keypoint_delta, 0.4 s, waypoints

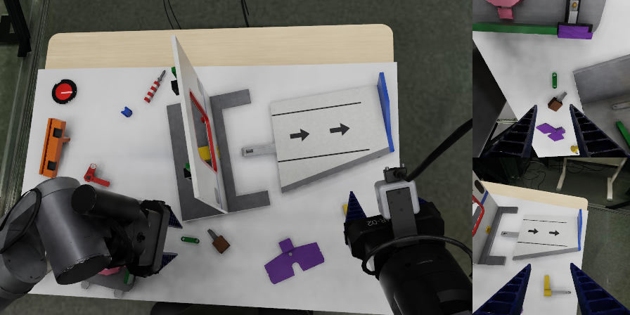R 120 655 84, -17 67 73, 97 0 23, 57. L -215 772 16, 17 98 -3, 15 1 99, 48. Camera 856, -13 97 21, 99 13 0

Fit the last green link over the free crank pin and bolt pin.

R500500500496500499505500501 L508571502494500475501500525
